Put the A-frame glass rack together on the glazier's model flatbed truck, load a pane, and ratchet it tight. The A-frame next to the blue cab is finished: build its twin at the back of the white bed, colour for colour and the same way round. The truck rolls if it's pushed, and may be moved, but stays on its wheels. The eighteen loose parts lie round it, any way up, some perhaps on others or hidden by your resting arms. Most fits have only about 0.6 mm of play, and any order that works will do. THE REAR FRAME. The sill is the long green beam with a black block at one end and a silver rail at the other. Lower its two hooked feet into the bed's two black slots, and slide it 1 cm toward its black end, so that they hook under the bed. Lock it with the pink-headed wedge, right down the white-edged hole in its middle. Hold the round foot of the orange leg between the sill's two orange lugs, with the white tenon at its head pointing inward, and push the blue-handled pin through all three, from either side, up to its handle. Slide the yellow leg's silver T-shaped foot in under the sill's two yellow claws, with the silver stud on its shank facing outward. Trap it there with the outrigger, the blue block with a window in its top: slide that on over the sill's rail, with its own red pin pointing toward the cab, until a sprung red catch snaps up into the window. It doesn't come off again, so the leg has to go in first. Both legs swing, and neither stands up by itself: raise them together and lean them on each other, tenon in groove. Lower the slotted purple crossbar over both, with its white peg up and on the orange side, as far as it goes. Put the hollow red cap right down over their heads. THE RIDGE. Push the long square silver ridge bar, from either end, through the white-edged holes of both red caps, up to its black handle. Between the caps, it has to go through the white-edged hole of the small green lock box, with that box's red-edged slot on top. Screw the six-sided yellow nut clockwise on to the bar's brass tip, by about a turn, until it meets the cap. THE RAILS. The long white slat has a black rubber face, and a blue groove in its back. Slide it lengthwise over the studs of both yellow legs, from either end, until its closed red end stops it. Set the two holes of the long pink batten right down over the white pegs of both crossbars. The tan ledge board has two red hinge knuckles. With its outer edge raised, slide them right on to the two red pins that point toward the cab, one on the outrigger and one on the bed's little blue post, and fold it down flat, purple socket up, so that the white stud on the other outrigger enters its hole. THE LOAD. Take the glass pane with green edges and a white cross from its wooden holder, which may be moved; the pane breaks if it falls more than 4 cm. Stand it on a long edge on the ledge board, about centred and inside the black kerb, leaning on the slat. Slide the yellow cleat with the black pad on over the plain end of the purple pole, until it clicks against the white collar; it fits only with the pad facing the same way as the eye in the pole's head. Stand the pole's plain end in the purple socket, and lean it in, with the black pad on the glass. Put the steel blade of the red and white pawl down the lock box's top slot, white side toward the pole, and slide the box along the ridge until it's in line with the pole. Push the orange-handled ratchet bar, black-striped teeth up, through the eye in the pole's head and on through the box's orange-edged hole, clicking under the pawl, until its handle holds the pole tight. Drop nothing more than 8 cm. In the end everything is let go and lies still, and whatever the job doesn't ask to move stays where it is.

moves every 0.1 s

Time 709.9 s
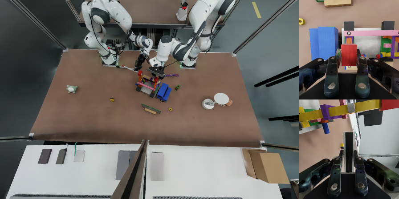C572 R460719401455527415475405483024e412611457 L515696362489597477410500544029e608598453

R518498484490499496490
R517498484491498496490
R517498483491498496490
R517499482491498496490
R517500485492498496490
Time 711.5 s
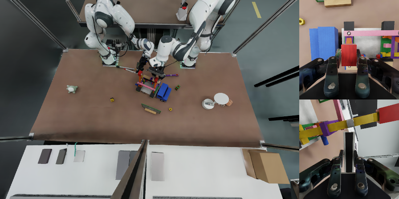C572 R465719395457521412471405492024e417615455 L515696362488597477410500544029e608598453

R498497500
R498497500
R498497500
R498497500
R498497500
R498497500
R498497500
R498498500
R498498500
R497499500
R497500500
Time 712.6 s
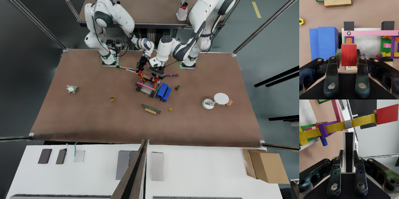C572 R465718395457521412471405492024e417615455 L515696362488597477410500544029e608598453

R497501501
R497501501
R498501500
hold
hold
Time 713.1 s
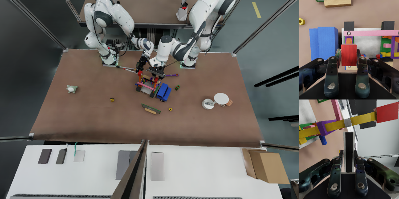C572 R464718395457520412471405492024e416615456 L515696362488597477410500544029e608598453

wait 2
R501502500
R503502499
R504502499
R506501498
R508501497501500501490
R509501496
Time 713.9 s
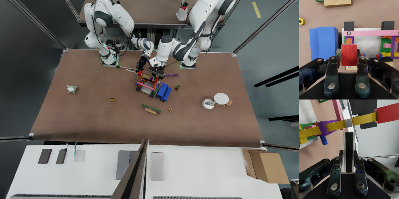C572 R465718395457521412472404491024e416614456 L515696362488597477410500544029e608598453

R511501496
R511501496
R510501497
R509502497
R508502497
R508502497
R508502497
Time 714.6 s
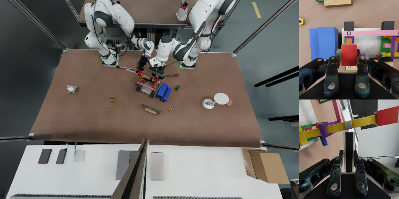C572 R466718394457521412472404490024e416615456 L515696362488597477410500544029e608598453

R508503498
R506504498
R504505499
R503505500
R503504500
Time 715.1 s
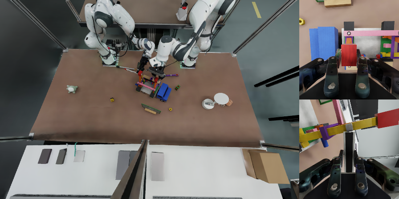C572 R467718394457522412472405490024e417615455 L515696362488597477410500544029e608598453

R502502500
hold
R500498500
R500497500
R500497500
R500497500
R500497501
R500497501
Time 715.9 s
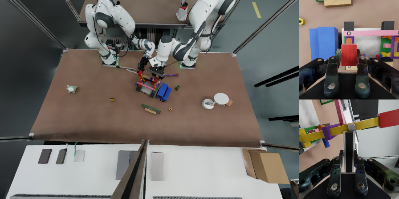C572 R467719394457522412472404490024e418616455 L515696362488597476410500544029e608598453

R500498501
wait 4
R499500499
R499501498
R498501497
R497501495
R497501495
R497502495
R497502496
R497502496
R497502496
R497502496
R497502496
R497502496
R497502496
R497502496
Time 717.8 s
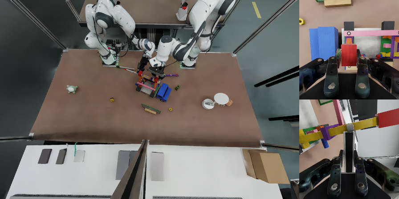C572 R467718393457521412472404491024e418616455 L515696362488597476410500544029e609598453

R499502496
R501501496501499501490
R503501496
R504501496
R505499495
R506497494
R507495494
R508493493
R508492492502498504490
R508491492504497507490
R508489492505497509490
R508489492506496511490
R509489492506496511490
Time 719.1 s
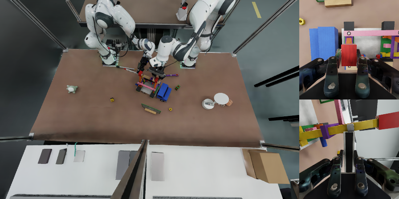C572 R467718393457520412480403488024e418616455 L515696361488596476410500544029e609598453

R509489491507496511490
R510490492507496511490 L498501501
R510490492507497511490 L497501501
R511492491506497508490 L497501501
R513495491505498505490 L497501502
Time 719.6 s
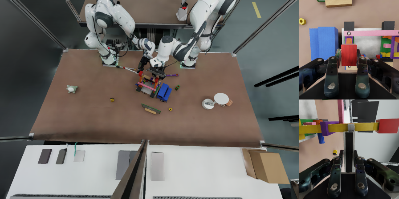C572 R468716392457519412491402484024e417616455 L516696361489597476410500544029e609598453

R513496491504498503490 L496501502
R512496492504498502490 L496501502
R512496492503498502490 L495501502
R512496492503498502490 L495501502
R512496492503498502490 L495501502
R512496492503498502490 L495501502
R512496492503498502490 L495501502
R512496492503498502490 L495501502
R509496495503499501490 L498501501
R505496497503499501490 L500500500
R502496500503500501490
R498497503503500501490
R498494502505499504490
R498492502506499507490
R498489501508498510490
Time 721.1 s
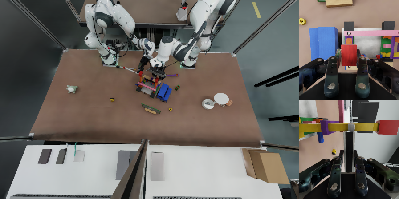C572 R468715392457519412494402482024e417615455 L516696361489597476410500544029e609598453

R498488500509498512490
R499487500509497513490
R499486500509497512490
R500485501509497512490
R500484501509497512490
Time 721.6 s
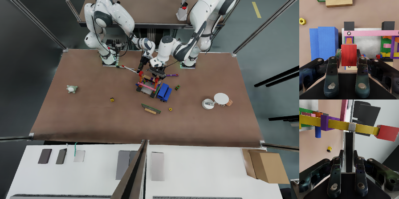C572 R467713391456518412509404475024e416615455 L516696361489597476410500544029e609598453

R500486501508498509490
R501488502506499505490
R500489502505499502490
R500490502504500501490
R500490502504500501490
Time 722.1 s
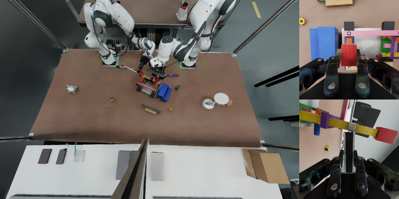C572 R467712391457518412514405473024e416614455 L516696361489597476410500544029e609598453

R500491502504500501490
R500491502504500501490
R500491502504500501490
R498491504504500501490
R495491505504500501490
R494491505504500501490
R494491505504500501490
R494492506504500501490
R494493506504500502490
R494494506504500502490
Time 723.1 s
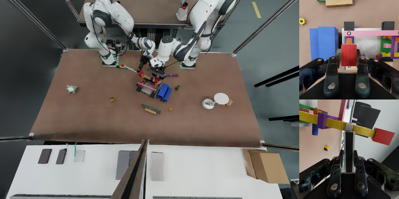C572 R467711391457518412515405473024e415613456 L516696361489597476410500544029e609598453

R494496507504500501490
R494498507504500500490
R495499506
R497500504
R498501502
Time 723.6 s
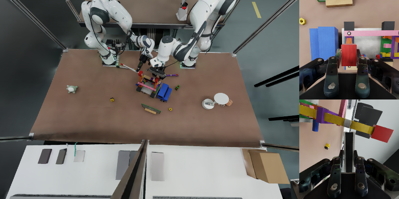C572 R466709393457521412515406470024e412611457 L516696361489597476410500544029e609598453

R500503500
R501503500
R501502499
R502502499
R502502500
R502502500
R502502500
R502502500
R502502500
R502502500
R502502500
R502502500
R502502500
R502502500
R502501500
hold
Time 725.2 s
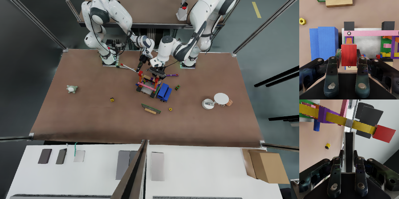C572 R466710393457522412515406469024e412611457 L516696361489597476410500544029e609598453

hold
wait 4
R501499499
R502499498499500501490
R503499498
R504499497
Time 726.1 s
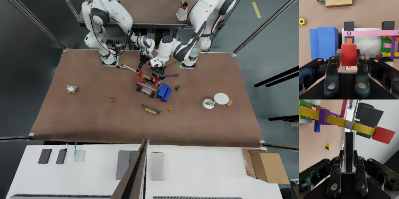C572 R467711393457522413515406469024e413611456 L516696361489597476410500544029e609598453

R504499497
R503498497
R502498497
R501497497
R501497498
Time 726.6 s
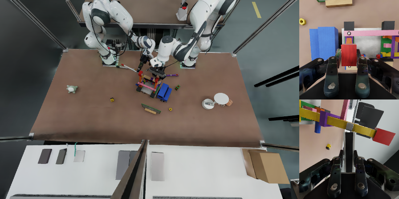C572 R467711392456522413515406469024e413612456 L516696361489597476410500544029e609598453

R501497498
R501498498
R502498499
R502498499
R502498499
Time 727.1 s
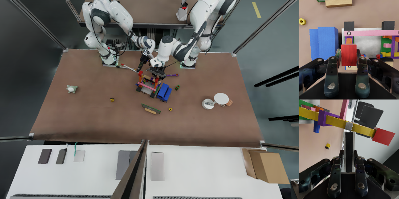C572 R467710392456521413515406469024e413612456 L516696361489597476410500544029e609598453

R502499499
R502499499
hold
hold
hold
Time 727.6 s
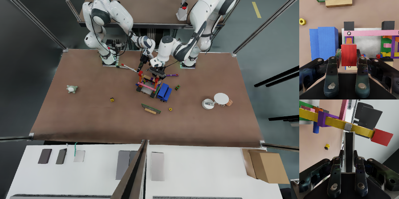C572 R467710392457521412516406470024e413612456 L516696361489597476410500544029e609598453

hold
R499500499
R499501498
R499501497
R499501496
R500501497
R500501498
hold
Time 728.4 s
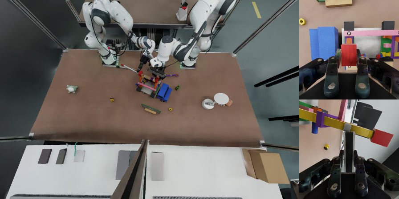C572 R467710391457520412516406470024e414612456 L516696361489597476410500544029e609598453

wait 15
R499501499
hold
R500502499
R500503499
R500504499
R500505500
R501506500
R501506500
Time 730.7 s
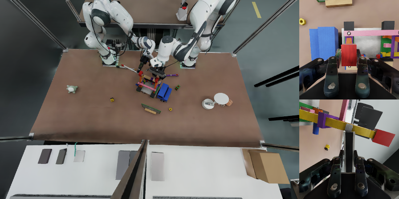C572 R468711391457521412516406470024e414612456 L516696361488597477410500544029e609598453

R501506500
R501507500
R501506500
R501505500
R501504499
R500504499
R500504499
R500504500
R500504500
R500504500
R500505500497501497490
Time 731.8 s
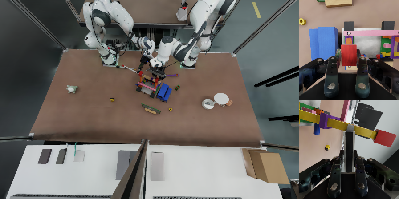C572 R468711391457521412516406470024e414613455 L516696361488597477410500544029e609598453

R500506500496502494490
R501507501495502492490
R501507501495503491490
R501507500494503490490
R502507500494503489490
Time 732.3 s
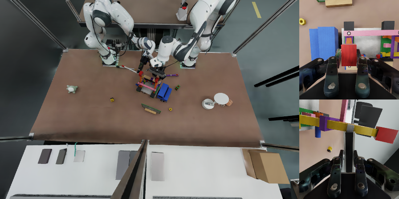C572 R468713391457521412507404474024e415614455 L516696361488597477410500544029e609598453

R503507500494503488490
R503507500494503488490
R505505499495503490490
R506504499495502491490
R507502498496502494490
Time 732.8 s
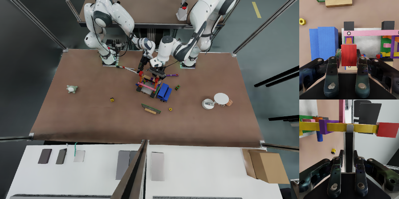C572 R468715392457521412496402479024e416614455 L516696361488597477410500544029e609598453

R507501498497501496490
R508501497498501497490
R508501497499500497490
R506501498
R503501499
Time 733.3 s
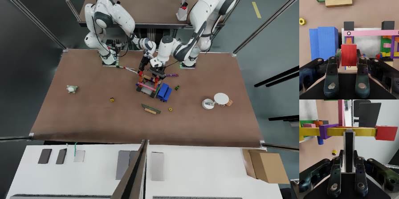C572 R470715391457521412493402480024e417615455 L516696361488597477410500544029e609598453

hold
hold
hold
hold
hold
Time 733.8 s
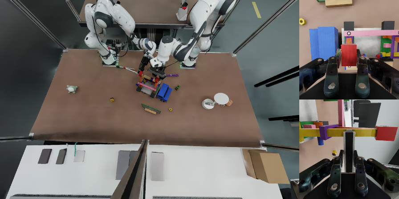C572 R470715391457521412493402480024e417615455 L516696361488597477410500544029e609598453

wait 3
R502500500
R504500499
R506500498
R508499497
R514499495
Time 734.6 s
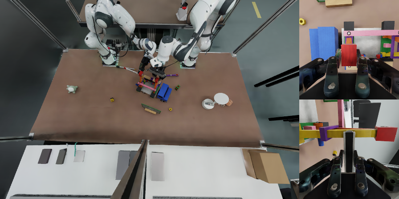C572 R471715390457521412492402481024e418616455 L516696361488597477410500544029e609598453

R519499492
R524499489
R527499488
R529499488
R530499486500500503490
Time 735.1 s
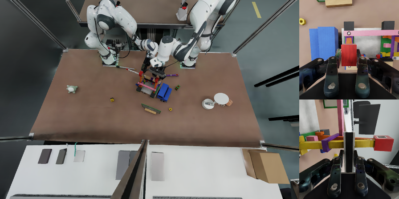C572 R477715387457521412490402482024e421619454 L516696361488597477410500544029e609598453

R529499487501500503490
R529499487501500503490
R532499485501499503490
R531499486
R529499487
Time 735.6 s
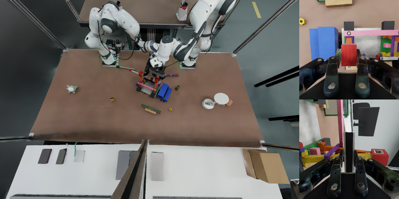C572 R486715383457521412490402482024e425624453 L516696361488597477410500544029e609598453

R528499487
R527499488
R526499488
R526499489
R525499490
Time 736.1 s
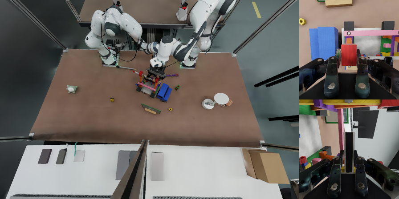C572 R494715379458520412491402482024e429630451 L516696361488597477410500544029e609598453

R519499493
R517499494
R516499495
R515499496
R514499496
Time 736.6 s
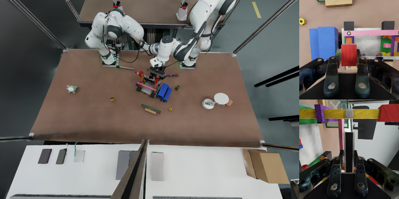C572 R499715376458520412491402482024e432634451 L516696361488597477410500544029e609598453

R513499497
R512499498
R511499498
R511498498
R509498499
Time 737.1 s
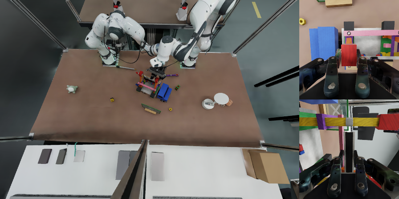C572 R503715374458520412492402482024e433636451 L516696361488597477410500544029e609598453

R506498500
R504498501
R503498502
R503498502
R503498502
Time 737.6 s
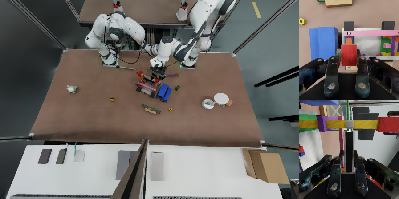C572 R503715374458520412492402482024e434637451 L516696361488597477410500544029e609598453

R503498502
R501498502
R500497503
R499497503
R499497503
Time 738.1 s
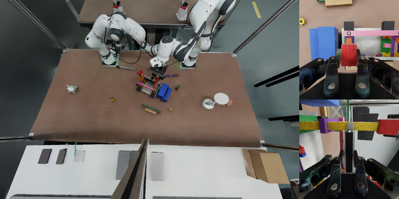C572 R504715374457520412493402481024e435639451 L516696361488597477410500544029e609598453

R499497502
R498497501
R498498501
R498498501
R498498500
R498498500
R498498500
R498498500500499500490
R499498500500497499490
R500498499500496499490
R500498499500495499490
R500498499500495499490
R500498499500495499490
R500498499500495499490
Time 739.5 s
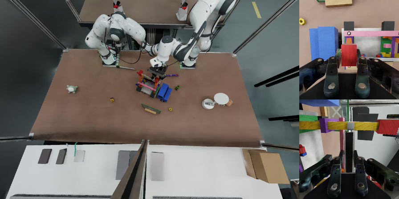C572 R505715375458520412493402481024e435638451 L516696361488597477410500544029e609598453

R500498498500495499490
R498498499500496499490
R497498499500497499490
R497498499
R497498498
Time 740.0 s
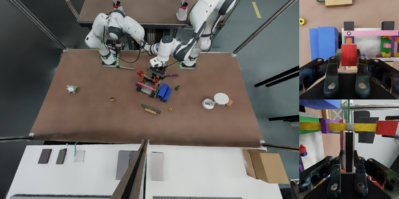C572 R505715375462522410492402480024e433636451 L516696361488597477410500544029e609598453

R497499498
R499499498
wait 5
R501500499
R502500498499502500490
R502500498
R502501499
R502501499
R502501499
R502502499
R502502499
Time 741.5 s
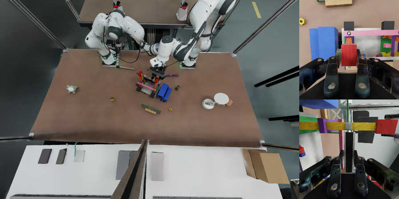C572 R504715374461521410492402481024e433635451 L516696361488597477410500544029e609598453

R502502500
R503502501
R503502501
R502502502
R502502502
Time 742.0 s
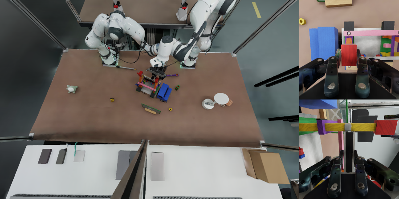C572 R505714374460520410491402482024e433637451 L516696361488597477410500544029e609598453

R501502502
R501502502
R501502501
R501502501
R500502501
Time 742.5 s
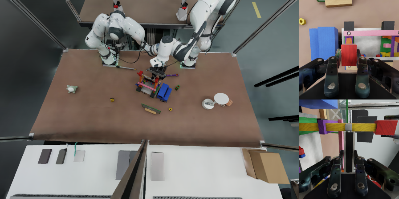C572 R505715374460520410492402482024e434637451 L516696361488597477410500544029e609598453

R500502501
hold
hold
hold
hold
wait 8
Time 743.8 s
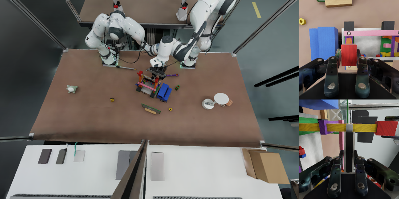C572 R505715374461520410492402482024e434637451 L516696361488597477410500544029e609598453

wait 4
R500500500
R501499500500500501490
hold
R502499500
R502499500
R502499499
R503499499
R503500499
R503500499
R503500499
R503500498
R503500498
R503500498
R504500498
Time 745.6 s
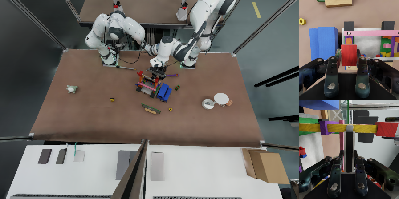C572 R506715374461521410493402481024e434637451 L516696361488597477410500544029e609598453

R504500499
R503499499
R503500500
R502500500
hold
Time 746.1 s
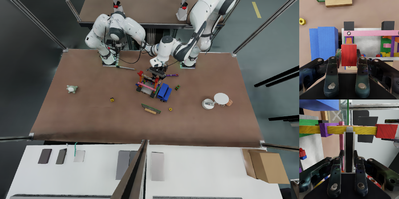C572 R506715374460520411493402481024e434638451 L516696361488597477410500544029e609598453

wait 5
R502500500
R503499499
R504499499499499499490
R505499498
R508499496
R511499495
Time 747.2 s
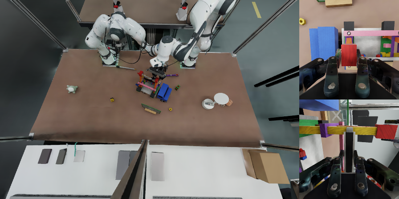C572 R507715373460520411493402481024e435639451 L516696361488597477410500544029e609598453

R514499494
R515499493
R516499493
R516499493
R513499494
